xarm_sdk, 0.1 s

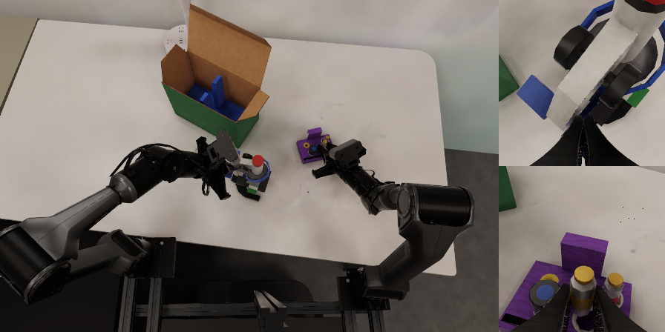R 359 -176 53, 75 50 -43, 55 -83 -1, 16. L 234 83 127, 29 -47 -83, -87 -50 -1, 0. Camera -23 2 878, 34 4 -94, 12 -99 0
right.set_servo_cartesian([358.9, -175.6, 52.8, -179.1, -64.4, 32.8])
right.set_gripper_position(132)
left.set_servo_cartesian([233.9, 82.7, 127.3, -179.0, -33.5, -60.6])
left.set_gripper_position(0)

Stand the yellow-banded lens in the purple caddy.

right.set_servo_cartesian([362.9, -178.5, 53.8, -180.8, -65.2, 33.3])
right.set_gripper_position(0)
left.set_servo_cartesian([231.1, 83.6, 124.3, -179.5, -32.6, -60.7])
